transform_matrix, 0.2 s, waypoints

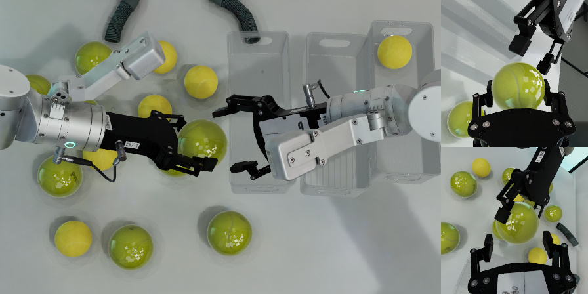R 514 -15 191, 1 86 -52, 82 29 49, 69. L 514 33 168, -1 -86 -52, -82 -29 49, 62. Camera 304 -2 867, 28 1 -96, -1 -100 -1
right matrix: -0.566 0.824 0.007 0.514 0.429 0.287 0.856 -0.015 0.704 0.488 -0.516 0.191; gripper: 0.069
left matrix: 0.570 -0.822 -0.008 0.514 -0.430 -0.289 -0.855 0.033 0.700 0.491 -0.518 0.168; gripper: 0.062

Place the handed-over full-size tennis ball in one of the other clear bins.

right matrix: -0.566 0.824 0.006 0.515 0.429 0.288 0.856 -0.015 0.704 0.488 -0.517 0.191
left matrix: 0.568 -0.823 -0.009 0.514 -0.430 -0.287 -0.856 0.033 0.701 0.491 -0.517 0.168; gripper: 0.049
